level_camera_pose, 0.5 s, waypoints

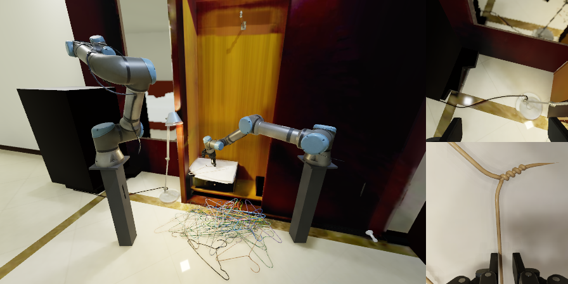R 27 806 1491, 22 95 21, 11 -24 96, 18. L -701 67 1307, -2 87 49, 100 0 3, 88. Camera 1149, 0 35 94, 100 -1 0
R507701623522595521511476596018 L325517577498587549600500503088

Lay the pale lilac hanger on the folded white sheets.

R505689620523595521512476596018
